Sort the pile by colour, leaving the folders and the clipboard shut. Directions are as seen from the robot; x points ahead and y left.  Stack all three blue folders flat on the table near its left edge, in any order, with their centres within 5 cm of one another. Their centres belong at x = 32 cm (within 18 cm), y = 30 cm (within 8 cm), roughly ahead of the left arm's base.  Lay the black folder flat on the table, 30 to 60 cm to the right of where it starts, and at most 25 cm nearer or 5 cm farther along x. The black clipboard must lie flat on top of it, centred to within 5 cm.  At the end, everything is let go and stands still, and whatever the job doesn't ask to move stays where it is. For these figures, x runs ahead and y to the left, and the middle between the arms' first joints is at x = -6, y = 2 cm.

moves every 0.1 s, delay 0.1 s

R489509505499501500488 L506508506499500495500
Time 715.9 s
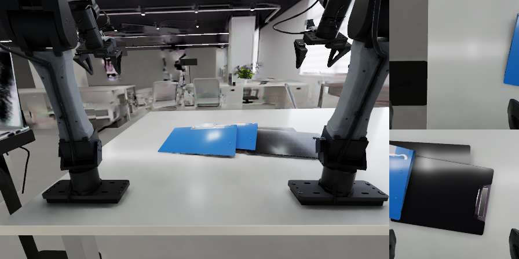C518 R597500415505587548600499492098 L417499428496588546600506497098

R478518509498502500488 L512517512498501490500
R470524512498503501494 L518525517496501485500
R480515507499505501500 L516520513496500487500
R482513506500507500487 L518518513497500485495
R479515509501507500487 L520518515498500483495
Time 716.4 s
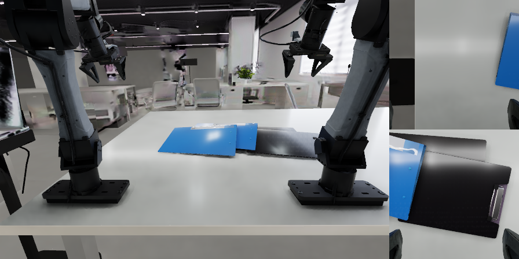C518 R587508419503589545600499494080 L420507433506590543600495496096

R472521511499506500494 L523523517497501481500
R482514506500506500500 L519518512497500485500
R482516508499507500487 L519517511497500484500
R479520511499507500487 L521517514497500483500
R472525514498506500494 L524523517496501481500
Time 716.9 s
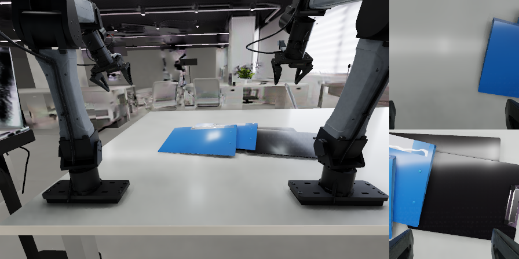C518 R577515422504590544600500491065 L425514438520589541598480496094

R482519509498506500500 L519518511496500485500
R482518509499507500487 L520517510496501484495
R478518512500507500487 L522516513497501483495
R471524514498506500494 L525522517496501480500
R481520509498505499500 L521518510495501484500
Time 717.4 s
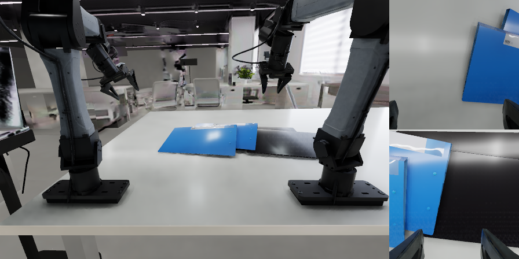C518 R565524428505591541599500488050 L430524446536585537592462497089

R481519509499506499487 L522516509496501483500
R478519512500506500487 L523516513497501482500
R471524514499505500494 L526521515495501480500
R481519510498505500500 L522517508495501484500
R480517510499505500487 L523515508495501484494
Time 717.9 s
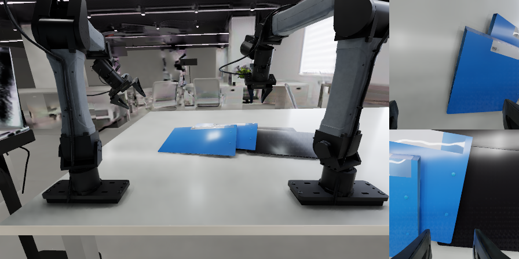C518 R556533431506592538599499485038 L435532451549580534585448499089

R476516513501505500487 L524514512496502482494
R468521516500505500494 L526521515495502480500
R477513513501505500500 L521517508494502484500
R477509516502505501487 L522515506494501483500
R473506520504505501487 L523513511496501482500
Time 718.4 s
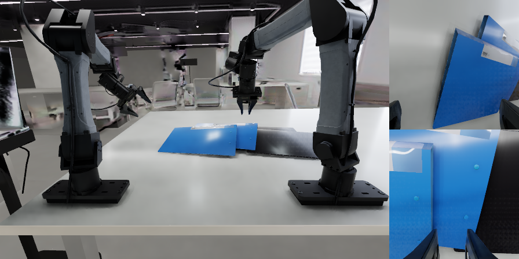C518 R547543433509594532598497482022 L441540456562572531576435500084

R465512523503505501494 L526519513495502479500
R475509516502504501500 L522516505494502483500
R476510516503504501492 L523516506493502482495
R473510519503505502492 L525516511494502480495
R470512519503504502500 L525519512494502480500
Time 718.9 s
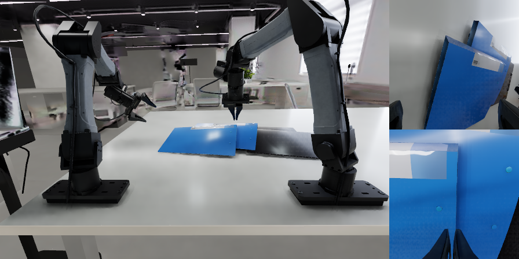C518 R537550438510595530598497479004 L447547462573561529564423501081

R477516515502503501500 L528524508492502479500
R483515512503503501500 L530524505492502478500
R486511512504502501500 L530524501491502479500
R490511509504502501500 L527524496489502482500
R493511506503501500500 L523520494489502485500
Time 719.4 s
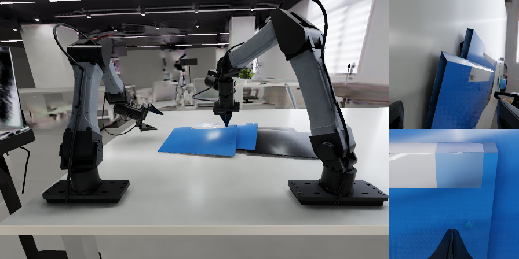C518 R529559442508595531597499476001 L456560469585545527546411502080

R497512503 L519517494491502487500
R500515499 L516515494492502488500
R500514499 L513512492492502490500
R500514499 L510510491492503493500
R499513500 L508509492494503494500
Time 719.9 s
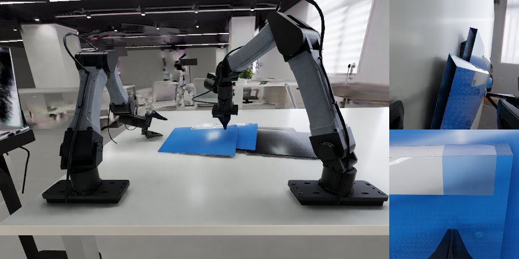C518 R529562443508594532597500476001 L460566469589538526537408507080

R500514499 L507508494497503495500
R500514499 L506509495498502496500
R500514499 L506512495497502497500
R500514499 L505515494496502498500
R500512499 L505514494496501498500
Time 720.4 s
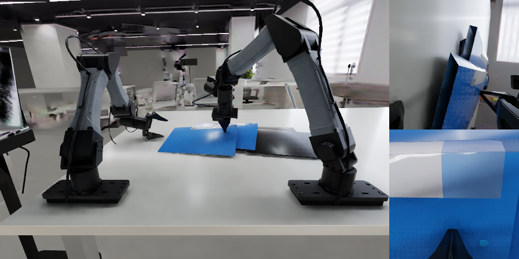C518 R529565443508594532597500476001 L461567469591535524534406506079

R500510498 L505514494496501499500
R500509498 L504514494495501500500
R500509498 L504514493495501500500
R500509498 L504514494495501500500
R500509498 L504514494496500500500
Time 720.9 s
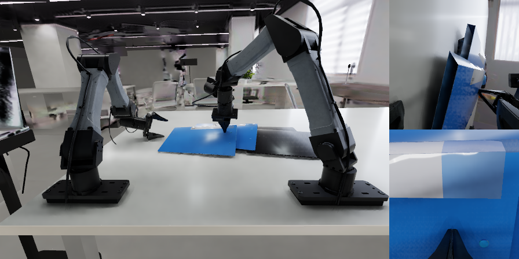C518 R529565443508594533597500476001 L461567469591533524533406505079

R500509498 L503514495496500501500
R500509498 L503514495495500501500
R500509498 L503514495495500501500
R500509498 L502512496496500501500
R500509498 L502512497497500502500
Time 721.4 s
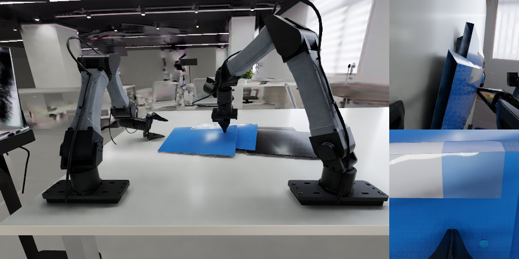C518 R529565443509594534597499476001 L461567469592532523532405505079

R500509498 L502513497497500502500
R500509498 L509509496497499502500
R500509498 L515507495497499502500
R500509498 L521506493496499502500
R500509498 L522505492495499502500
R500509498 L522505494495499502500
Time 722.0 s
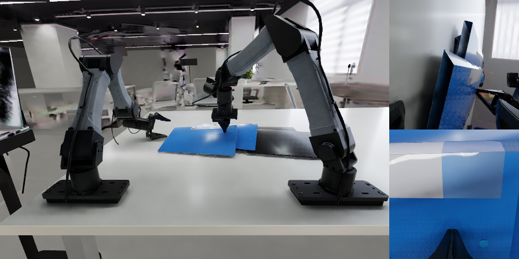C518 R529565443509594534597499476001 L466567469592532523531405505078

R500509498 L521505496496498503500
R500509498 L520504497497498503500
R500509498 L518504498497498503500
R500509498 L517504499497497502500
R500509498 L516504500497497502500
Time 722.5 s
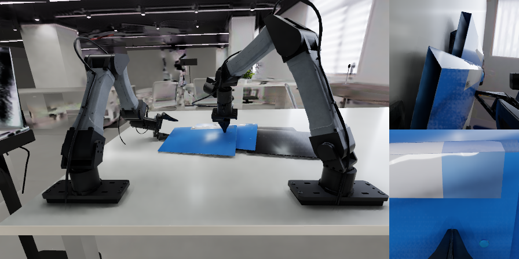C518 R529565443509594534597499476001 L475567468592532521532405505078

R500509498 L510504500496497502500
R500509498 L504504501497497502500
R500509498 L498497500501497496500
R500509498 L495490498505498489500
R500509498 L493485496506499484500
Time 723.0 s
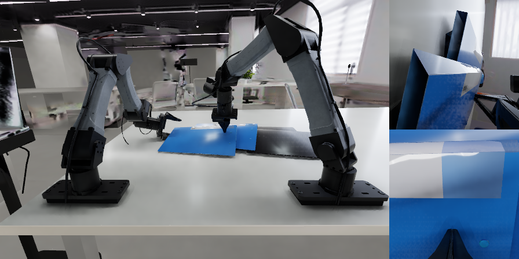C518 R529565443509594534597499476001 L478565469593527525529404498078

R500509498 L491483491502502480500
R500509498 L493489490495503484482
R500509497 L495494491488504490482
R500509497 L497491493491505494471
R501509498 L498485495497505496479
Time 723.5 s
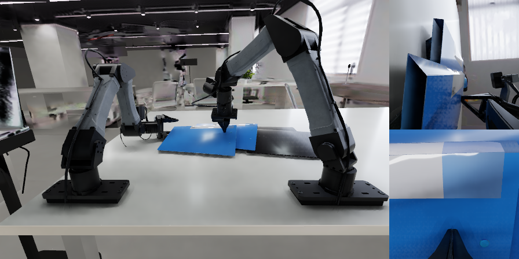C518 R528565443509593534597499476001 L476565468595511529513401496050

R501510498 L499484496500505497470
R501510497 L500482496502505498479
R500511497497500500500 L500481496503505498470
R500511497497500500500 L501480496504505498479
R505500494496500500500 L501481496503505498486
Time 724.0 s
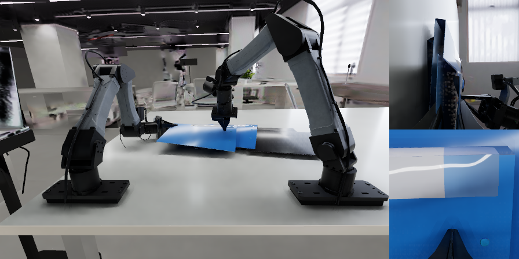C518 R529564444510593536597499476001 L476565468595511529512401498014

R509486493495500500500 L501481496503505498486
R512474492496500500500 L501482496503505498486
R521460490 L498471496502505498490
R527445493502500505500 L495461496501505497490
R536436491505500506500 L492452498502503497490
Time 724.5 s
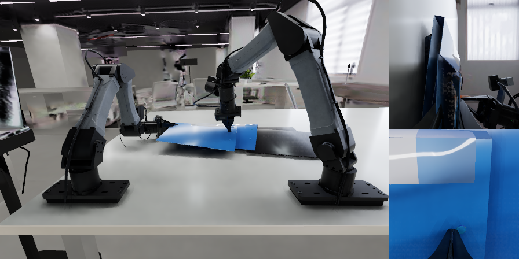C518 R535560438514595527597493475001 L476562467596510526511401499014

R541437486505499505500 L490448499502502496490
R535453485503498504500 L490458500502501497490
R524467489502497503500 L491469502
R516477491501497502500 L493478501
R512481492501497502500 L494481502
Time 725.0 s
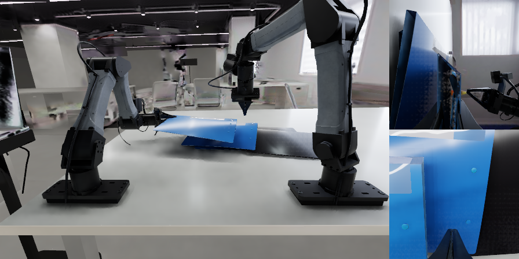C518 R548544435512594531596496474001 L475554466597508523508400499013

R511481493502498503500 L494481502
R510480494502499503500 L494481503502499499490
R510481494502499503500 L495483502
R509482495502499503500 L497488502
R509482495502499503500 L499495501
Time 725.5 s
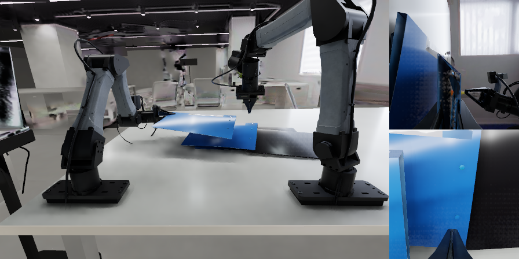C518 R551541433512595530597496475001 L474549467597507524507400498013

R508482494502499503500
R505484496502499503500
R504486497503499503500
R503487497502499502500
R503487497502499502500
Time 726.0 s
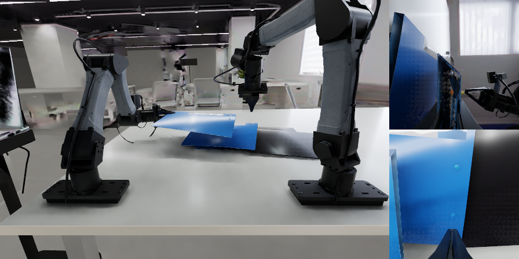C518 R553540432511595530597496475001 L474549467597506524507400498013

R502487498503499503500
R502486499503499503500
R502488499502499502500
R501493499
R499497501
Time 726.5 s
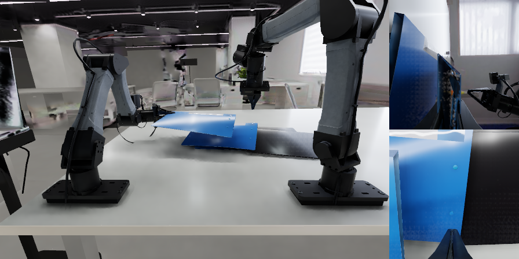C518 R554538431510594531597498476001 L474549467597506524507400498013

R499497502
R499497502
R500497502
R500497502
R499497502
R499497502
R499498501
hold
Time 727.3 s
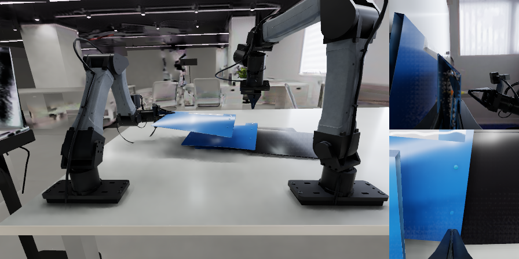C518 R553537431509594531597499476001 L474549467597506524507400498013

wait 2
L490500499501492501490
L481500497500484501490
L473500495500477502490
L470499497500474502490
L470500499500473503490
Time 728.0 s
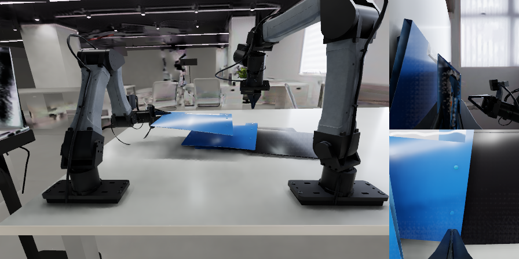C518 R553537431509594532597499476001 L467549464592508539508400501013

L469501500500473503490
L468502500501472503490
L467502499501472503490
L466502498500472503490
L466501498500472503490
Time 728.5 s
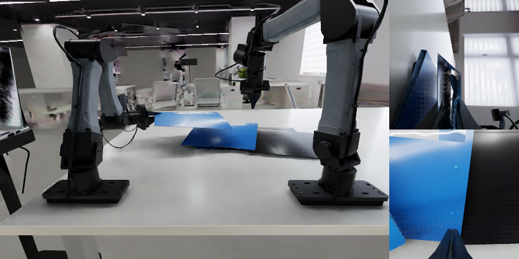C518 R553537431509594532597499476001 L456549462576511565510401505013

L465500498500472503490
L464501498500472503490
L463501498500471503490
L463500497500471503490
L462499496500471503490
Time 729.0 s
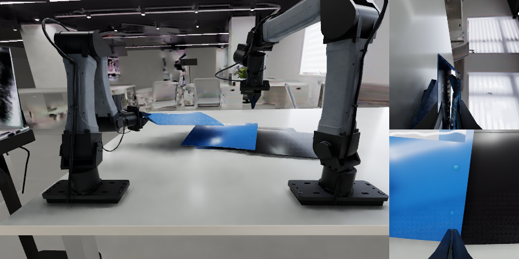C518 R553537431509594532597499476001 L444549459550515585512401511013

L463498495500471503490
L463499494500471503490
L462499494500471503490
L464500493500472502490
L466499492500472502490
